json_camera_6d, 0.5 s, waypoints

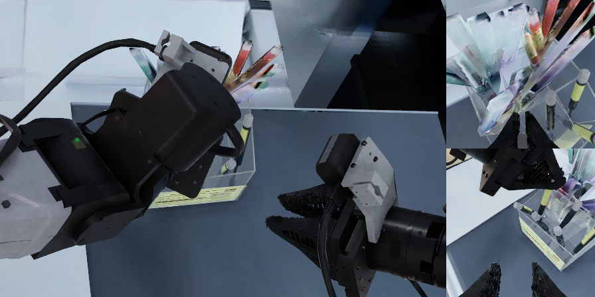R 57 61 644, -86 -17 49, 45 -71 54, 26. L -43 -28 701, 18 -29 94, 91 42 -5, 7. Camera 717, 26 -49 -83
{"right": {"position": [0.057, 0.061, 0.644], "rotation": [-0.259, -0.679, -0.687, 0.449, -0.715, 0.537], "gripper": 0.026}, "left": {"position": [-0.043, -0.028, 0.701], "rotation": [0.378, -0.860, -0.343, 0.907, 0.418, -0.048], "gripper": 0.007}}

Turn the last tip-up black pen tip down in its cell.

{"right": {"position": [0.057, 0.061, 0.644], "rotation": [-0.254, -0.692, -0.675, 0.450, -0.703, 0.551], "gripper": 0.026}, "left": {"position": [-0.044, -0.025, 0.704], "rotation": [0.382, -0.858, -0.343, 0.904, 0.424, -0.052], "gripper": 0.000}}
